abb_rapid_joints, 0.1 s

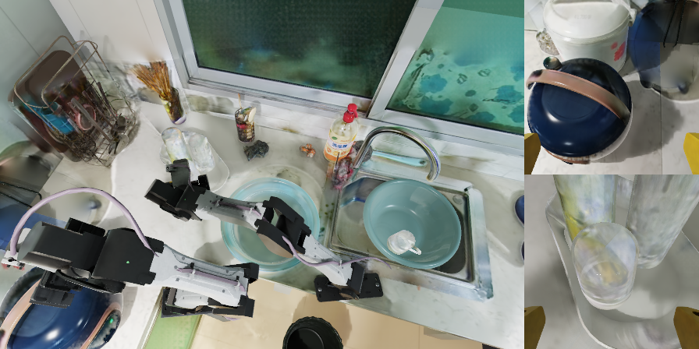R joints 65 138 121 -38 43 42, 348 250 122, 79 10 -60, 14 -99 2, 83. L joints 77 53 94 -79 0 0, 41 420 395, 17 79 -60, 98 -21 0, 94. Camera -120 31 972, 49 -3 -87, -8 -100 -1
T_ROB_R: MoveAbsJ [64.9,138.1,120.9,-37.7,42.9,41.8], vmax, fine, tool0;
T_ROB_R: g_MoveTo 83.1;
T_ROB_L: MoveAbsJ [77.4,52.6,94.4,-78.7,0.0,-0.1], vmax, fine, tool0;
T_ROB_L: g_MoveTo 93.9;

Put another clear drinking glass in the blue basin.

T_ROB_R: MoveAbsJ [64.0,139.0,121.3,-35.9,41.8,40.0], vmax, fine, tool0;
T_ROB_R: g_MoveTo 83.9;
T_ROB_L: g_MoveTo 94.0;
